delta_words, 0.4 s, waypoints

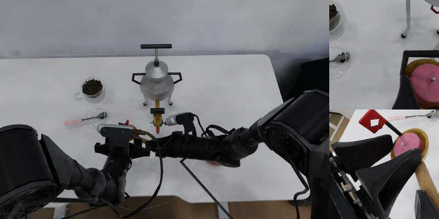R -30 669 265, -83 48 27, 55 68 49, 13. L -100 668 293, 7 55 83, 100 -2 -8, 43. Camera 850, 1 87 49, 100 -1 0

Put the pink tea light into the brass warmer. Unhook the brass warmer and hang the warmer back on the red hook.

R right 1 up 3 away 1 tipaway 0 close 13 L left 6 up 34 near 57 tipaway 0 open 1
